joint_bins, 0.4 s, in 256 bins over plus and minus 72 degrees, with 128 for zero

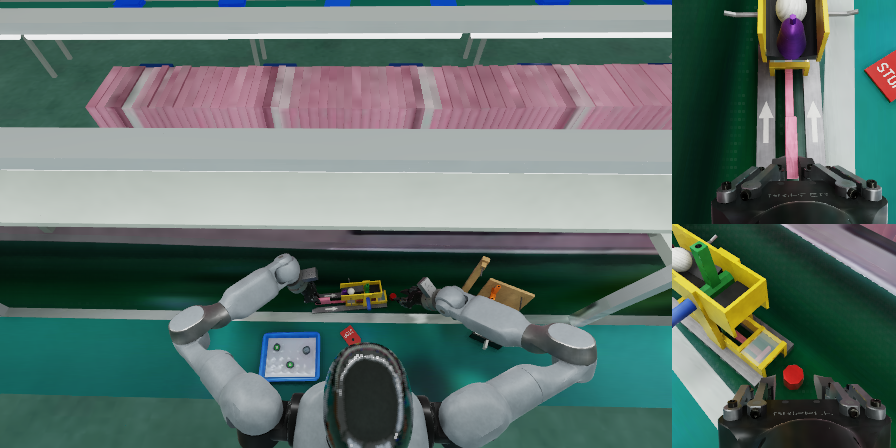R joints 12 28 -83 103 73 -23 -1, 489 -182 64, 42 44 -80, 72 -69 0, 39. L joints 8 -40 51 -89 -19 37 55, 473 139 40, 3 -35 -94, -99 -10 0, 12. Camera -81 37 1383, 57 3 -82, 2 -100 -2

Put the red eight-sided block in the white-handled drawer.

128 128 128 128 128 128 128 100 127 138 129 128 130 120 132 0
